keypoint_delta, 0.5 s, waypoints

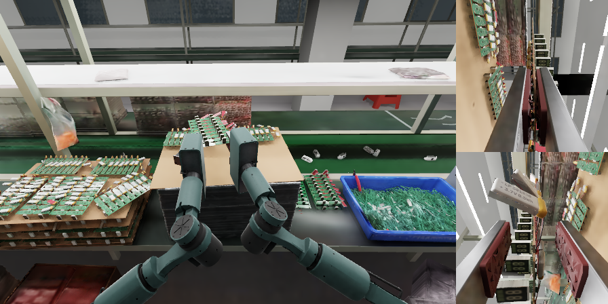R 2 324 542, -29 -1 96, 0 100 1, 29. L -87 325 518, -3 0 100, 0 -100 0, 2. Base. Camera 715, -1 56 83, 100 1 0

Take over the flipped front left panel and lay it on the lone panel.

R500502503499529499499470499 L500500500499505501499496501 B500500500
